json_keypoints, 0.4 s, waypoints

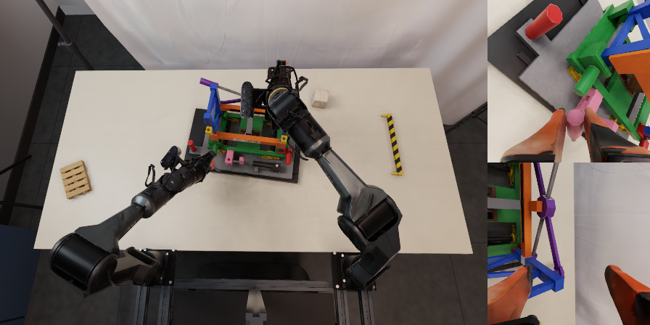R 436 -57 308, 66 4 -75, 75 -5 66, 77. L 301 141 113, 56 -33 -76, 45 -65 62, 15. Camera 2 -3 980, 33 3 -94, 2 -100 -3
{"right": {"points": [356.1, -61.7, 397.7, 399.7, -55.0, 276.1, 472.0, -59.5, 340.3]}, "left": {"points": [233.8, 181.0, 203.4, 309.4, 129.9, 123.4, 293.6, 152.8, 101.7]}}

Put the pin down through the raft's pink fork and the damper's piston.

{"right": {"points": [407.0, -126.0, 407.7, 464.6, -93.5, 296.4, 518.1, -155.7, 348.2]}, "left": {"points": [240.6, 122.1, 215.5, 335.2, 88.9, 148.7, 334.7, 107.7, 141.8]}}
